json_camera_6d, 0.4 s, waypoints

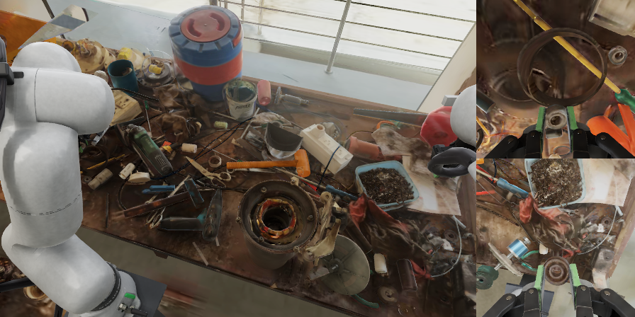R 484 30 730, 0 55 83, 100 0 0, 34. L -568 -47 1137, -18 52 83, -28 78 -55, 29. Camera 975, 0 -58 -81
{"right": {"position": [0.484, 0.030, 0.730], "rotation": [0.003, -0.834, 0.551, 1.000, 0.005, 0.001], "gripper": 0.034}, "left": {"position": [-0.568, -0.047, 1.137], "rotation": [0.941, 0.338, -0.006, -0.285, 0.784, -0.551], "gripper": 0.029}}

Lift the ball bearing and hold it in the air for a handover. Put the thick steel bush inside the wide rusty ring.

{"right": {"position": [0.483, 0.032, 0.722], "rotation": [0.032, -0.816, 0.578, 0.999, 0.023, -0.023], "gripper": 0.000}, "left": {"position": [-0.565, -0.039, 1.145], "rotation": [0.940, 0.340, -0.026, -0.296, 0.775, -0.558], "gripper": 0.000}}
